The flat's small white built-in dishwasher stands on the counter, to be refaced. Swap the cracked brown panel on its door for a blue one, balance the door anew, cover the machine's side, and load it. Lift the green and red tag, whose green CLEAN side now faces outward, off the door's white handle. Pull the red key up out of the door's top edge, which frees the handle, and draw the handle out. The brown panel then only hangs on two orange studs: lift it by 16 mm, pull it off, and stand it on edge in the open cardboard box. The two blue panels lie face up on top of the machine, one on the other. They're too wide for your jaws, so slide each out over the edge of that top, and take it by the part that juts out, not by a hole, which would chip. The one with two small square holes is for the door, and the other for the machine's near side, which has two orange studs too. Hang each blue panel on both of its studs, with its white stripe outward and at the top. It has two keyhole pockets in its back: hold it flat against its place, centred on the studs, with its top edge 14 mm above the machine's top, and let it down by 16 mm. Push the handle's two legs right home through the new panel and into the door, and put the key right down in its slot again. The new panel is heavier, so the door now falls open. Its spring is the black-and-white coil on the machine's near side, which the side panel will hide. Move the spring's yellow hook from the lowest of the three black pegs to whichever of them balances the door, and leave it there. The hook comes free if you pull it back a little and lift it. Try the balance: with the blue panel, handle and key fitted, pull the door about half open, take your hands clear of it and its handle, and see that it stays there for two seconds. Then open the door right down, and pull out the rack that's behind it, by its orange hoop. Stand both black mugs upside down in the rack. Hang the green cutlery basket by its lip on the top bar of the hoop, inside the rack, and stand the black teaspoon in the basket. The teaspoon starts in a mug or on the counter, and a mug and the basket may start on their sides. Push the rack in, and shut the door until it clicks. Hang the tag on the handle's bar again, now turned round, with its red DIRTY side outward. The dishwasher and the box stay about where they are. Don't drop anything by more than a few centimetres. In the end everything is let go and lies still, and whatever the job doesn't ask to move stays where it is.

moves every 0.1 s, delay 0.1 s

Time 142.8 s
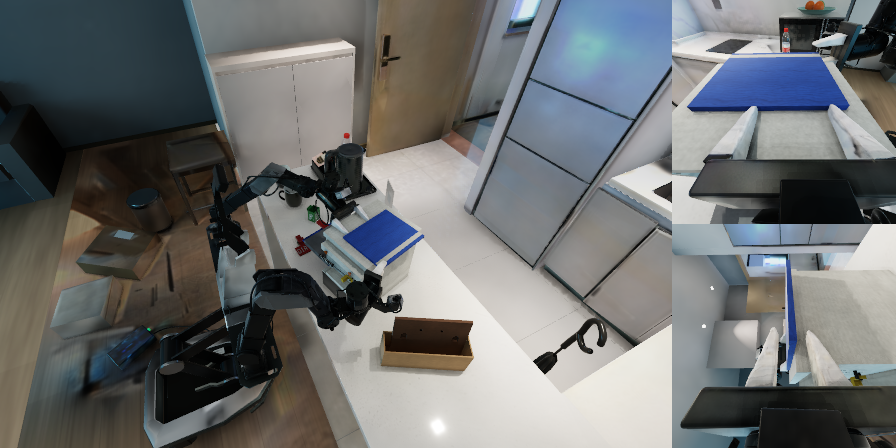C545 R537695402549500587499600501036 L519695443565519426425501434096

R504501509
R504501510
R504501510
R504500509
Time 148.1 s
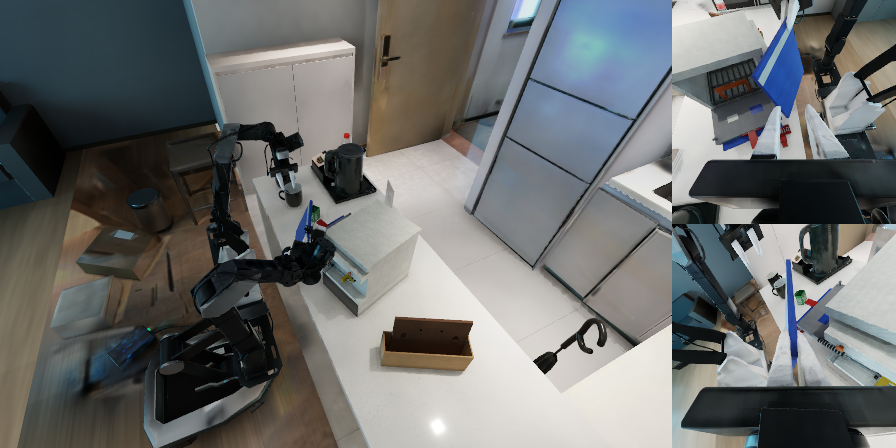C545 R475691426485529594593535504010 L456683481529546416405502468035

R491501508499489485491
R494499510500489485491
R497496510501490487491
R500496507501494491491
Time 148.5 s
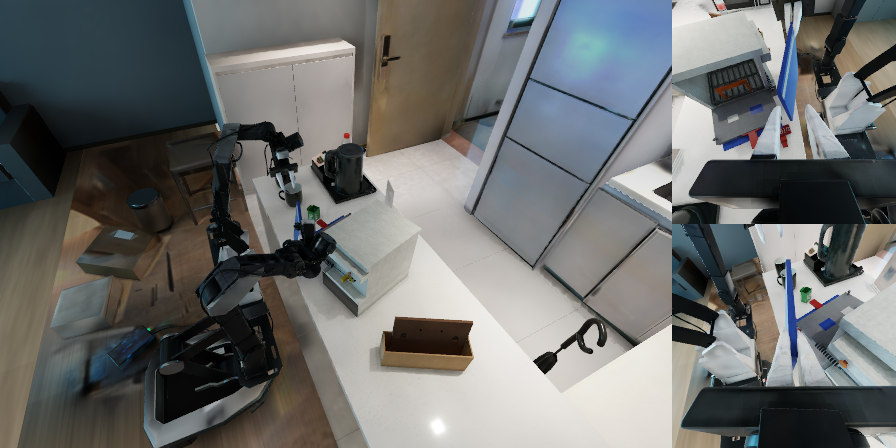C545 R471692429477535591597515519010 L456683481529546416405502468035

R502496506501496493491
R502495506502496493491
R502494507503495493491
R502494507503495493491
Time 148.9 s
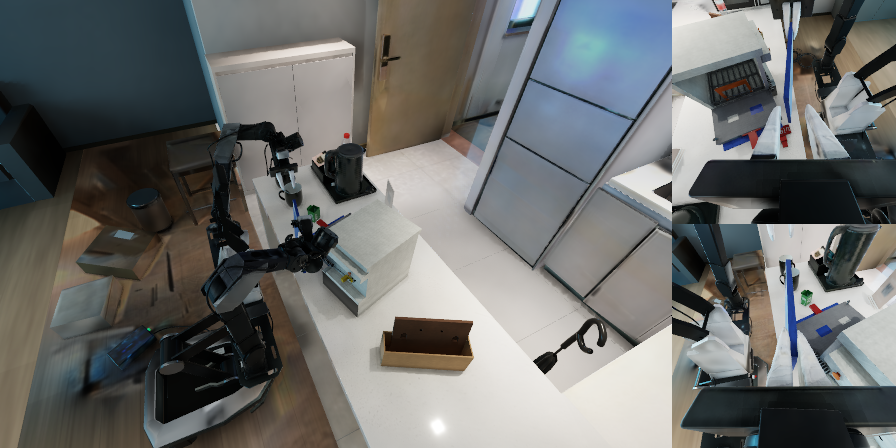C545 R471691432474536590596505526010 L456683481529546416405502468035

R502494507502496494491
R502495504502498497491
R502497502
R502497500
